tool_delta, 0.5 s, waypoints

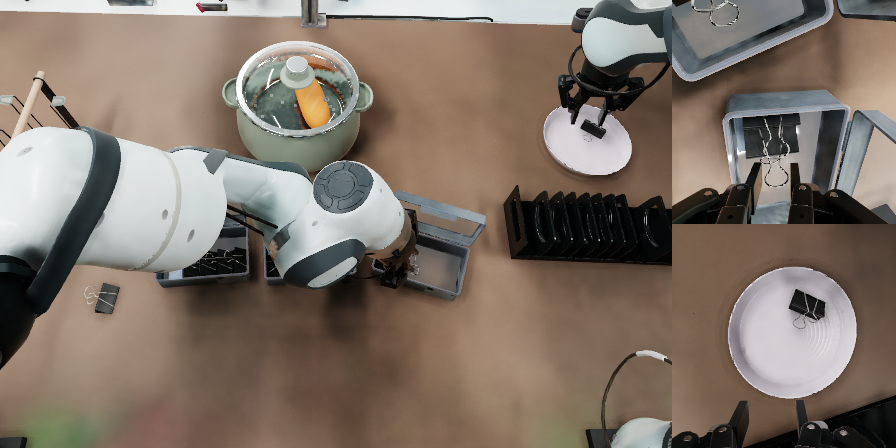R 507 733 607, 19 98 -9, 96 -21 -19, 43. L 163 813 344, 39 91 13, 26 -24 94, 27. Camera 863, 4 89 45, 100 -4 0

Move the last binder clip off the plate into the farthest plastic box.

R546529513496495528499 L497501493500500500506
